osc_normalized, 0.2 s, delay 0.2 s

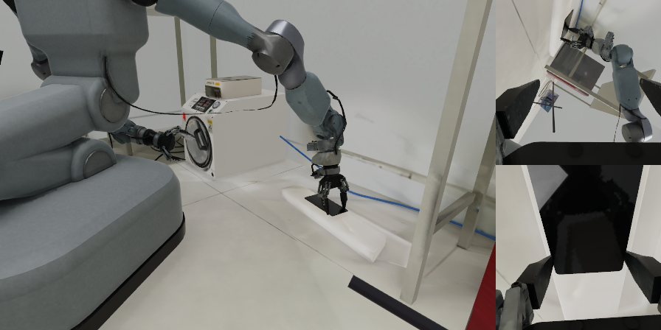R 239 -697 58, -20 -23 -95, 74 -67 0, 73. L 265 -132 210, 2 -99 -13, 53 -10 84, 97. Camera -752 -733 599, 88 31 -37, 34 -94 0

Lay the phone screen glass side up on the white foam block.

[-0.001, -0.005, -0.018, 0.000, 0.000, 0.000, -0.15, 0.000, 0.000, 0.000, 0.000, 0.000, 0.000, -0.93]
